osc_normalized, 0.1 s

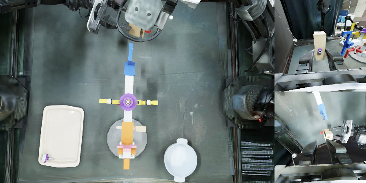R 208 -61 307, -11 2 -99, 40 92 -2, 27. L 248 -10 172, -36 -93 0, -93 36 2, 37. Camera -3 -2 699, 7 -5 -100, 0 -100 5

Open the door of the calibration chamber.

[-0.008, -0.006, 0.010, 0.011, -0.003, -0.105, 0.20, -0.043, -0.028, -0.008, 0.000, -0.001, -0.034, 1.00]
